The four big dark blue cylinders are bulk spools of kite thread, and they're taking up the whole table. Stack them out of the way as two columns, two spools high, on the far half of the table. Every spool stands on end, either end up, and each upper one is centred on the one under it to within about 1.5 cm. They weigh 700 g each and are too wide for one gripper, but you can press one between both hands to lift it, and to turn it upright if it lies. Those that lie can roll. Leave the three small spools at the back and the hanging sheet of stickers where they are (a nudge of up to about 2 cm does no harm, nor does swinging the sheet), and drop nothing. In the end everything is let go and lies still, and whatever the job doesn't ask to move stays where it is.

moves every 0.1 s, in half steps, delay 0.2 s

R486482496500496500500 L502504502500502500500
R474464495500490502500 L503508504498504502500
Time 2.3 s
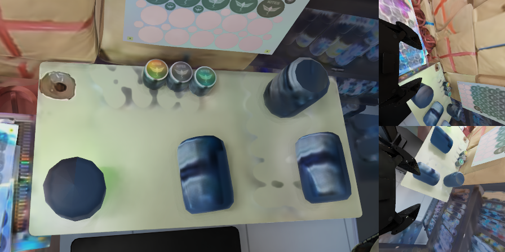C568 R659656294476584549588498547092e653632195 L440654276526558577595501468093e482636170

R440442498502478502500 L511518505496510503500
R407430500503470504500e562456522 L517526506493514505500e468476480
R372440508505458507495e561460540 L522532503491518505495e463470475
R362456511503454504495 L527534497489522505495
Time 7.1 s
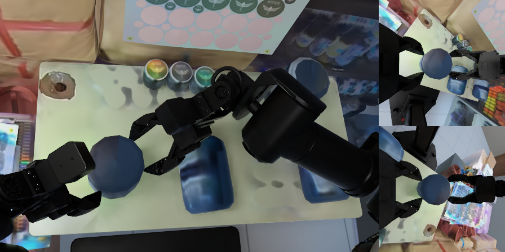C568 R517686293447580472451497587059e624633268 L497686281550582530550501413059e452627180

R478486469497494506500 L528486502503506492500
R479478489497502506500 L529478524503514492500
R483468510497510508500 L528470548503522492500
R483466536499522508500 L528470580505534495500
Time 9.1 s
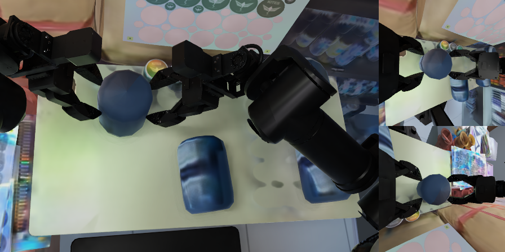C568 R521686322440580503500497600060e621634267 L498686322558582501501501400060e448627236

R481492488499496504500 L527494493501504494500
R481492488499496504500 L527494493499504494500
R481492488499496504500 L527494493499504494500
R491496493 L517496496501502496500
R498502498500500500500 L506500499500502498500
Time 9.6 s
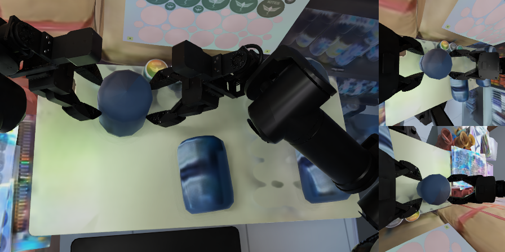C568 R521686322440580502500497600060e621634267 L498686322558582501501501400060e448627236

R519502496 L488498498
R537502497 L470498498
R567488496496502499500 L458480499
R585472495494504499500 L458462499
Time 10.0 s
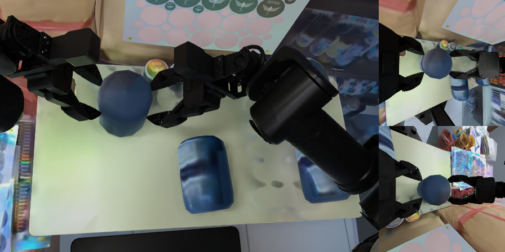C568 R524686322439580502499497600059e625634266 L496686321559581500500501400059e447626235

R609446498490508499500 L484434498
R628430494484512496500 L506416497502498498500
R637422501480516496500 L545416498503498494500
R637422501478518495500 L567426498503498494500e491486509
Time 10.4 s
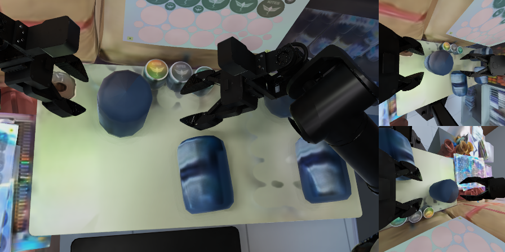C568 R545676319441581497504507600058e638630264 L492674320559581501501500400058e444623235

R642428508472522495500 L609440496503500492500e508500519
R640432508469522494500 L632452494505500493500
R632444511467524492509 L657470490503502490500
R620456507467526492509 L663482488503502490500
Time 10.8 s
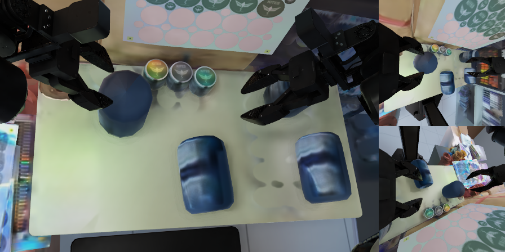C568 R573662318443581486518528594058e653620265 L510662320562578504504501400058e446623238

R606470503467524492514 L667494485503502490500
R599480500467524492510 L667500483503502492500
R593488498469522492512 L666506479501500492500
R591492495469522492509e532438504 L668510477501500490500
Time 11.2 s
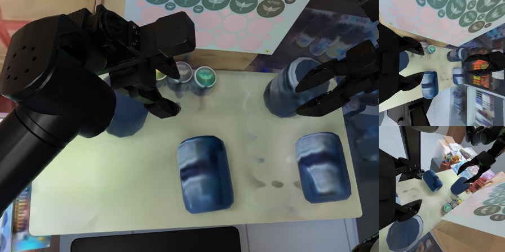C568 R595655317444579475535550580072e662608266 L542662318566575506506502400058e460631245

R586500491467522492511e528440504 L665516472501502490500
R588502491467524490508 L661522468501500490500
R583510482467524492509 L660526466501500492500
R583518480467524490506 L661530458499500492500
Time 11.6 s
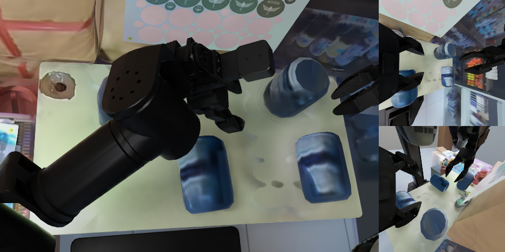C568 R613654315443574465548565559084e667598267 L574665314570570509508504400058e479638249

R580526474465522490506 L653534457499500490500
R578528470465522492500 L647538450499500490500
R580538460465524492500 L632542446499498492500
R578546453465524490500 L625542439499498490500
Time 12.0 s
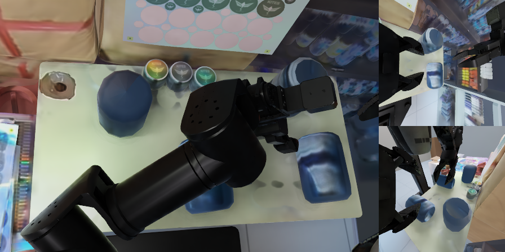C568 R628658309440567456559574533091e669592268 L605672307574566510509505401058e497642247

R557564435471518490500 L567544436499498490500
R536578422479514493500 L508546438503500492500
R508558437486508498500 L471534460e447516469
R493532463e507498493 L456516480e444504493
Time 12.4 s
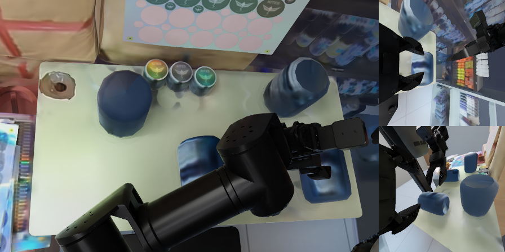C568 R639671297437561452565575509092e670590267 L620680296579560512511505401058e502644242

R487510488e502490502 L469500502
R502502496 L494498501
L504496499
L502496500
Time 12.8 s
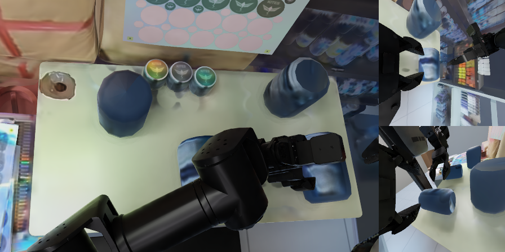C568 R638675293436560451565575507092e671591265 L614682293579560512511505401058e495646239

L502496498
L504496499
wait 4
R500514500 L500522500
R498526502 L500542502
R494546501 L498572500
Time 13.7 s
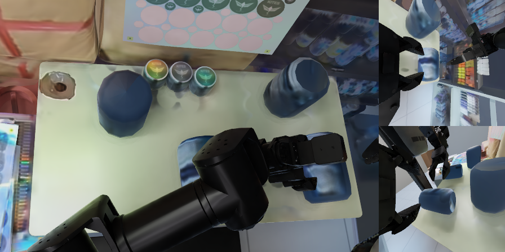C568 R638676293437560451566575507092e670592266 L615682293580559512511506401058e496646238

R494558501500498500500 L498588500498498502500
R492562499 L498588498
R490562501 L504578499e505498505
R488550498 L512554502e508494515
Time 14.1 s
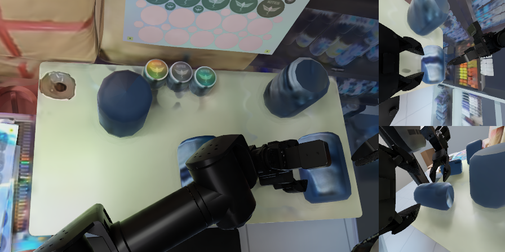C568 R637686293437560451566575508092e666597268 L616697293580559512512505401058e496647237

R486538496 L512536503
R488522498 L514514502
R488512500 L512506502
R490506501e493496509 L510500503
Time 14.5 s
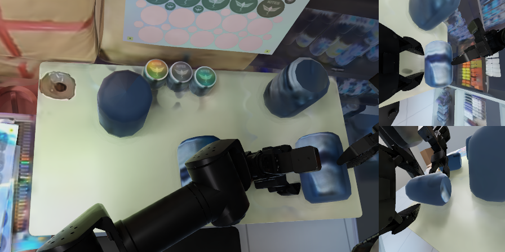C568 R635694292437560451566575507092e662602270 L618705293579559512512504401058e498646238

R490506501e495494509 L508500503e497492520
R498502502 L508496503e493492521
R494500501 L508492501502500498500
R492500501502498502500 L508488501
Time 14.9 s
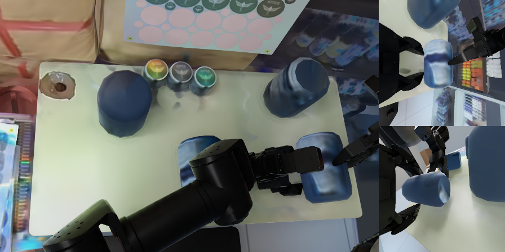C568 R634696292437560451566575507093e662602271 L620706294579560512512504401058e499646240

R490500501 L510484499
R488498500 L514480500502502496500e494492517
R486498500499498504500 L518476498503502494500e493490521
R482498500499498506500 L522470499505504493500
